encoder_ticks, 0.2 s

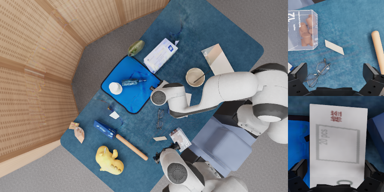R joints 9 39 22 -108 -33 135 95, 538 29 19, 0 -17 -99, -100 -4 0, 85. L joints -7 -37 9 -162 7 126 148, 327 261 229, 1 0 -100, 28 96 0, 85. Camera 569 161 1167, 3 -4 -100, -76 -65 0
2149,2487,2300,820,1675,3584,3124,85,1973,1631,2155,201,2125,3482,3730,85

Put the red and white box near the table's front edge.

2149,2487,2300,820,1675,3584,3124,81,1973,1631,2155,201,2125,3482,3730,85
